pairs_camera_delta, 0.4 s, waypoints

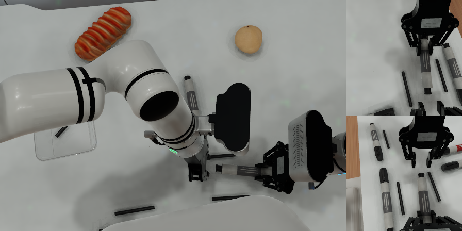R 166 106 737, -50 27 82, 9 -93 37, 18. L 58 91 732, 26 38 89, -10 92 -37, 27. Camera 774, 0 -37 -93

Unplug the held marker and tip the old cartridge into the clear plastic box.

R: position x=+0 y=+1 z=+0 rotation rx=+0.0 ry=+0.0 rz=-0.1 grip=-18 | L: position x=+18 y=+4 z=+5 rotation rx=+0.0 ry=-0.1 rz=+0.0 grip=-1
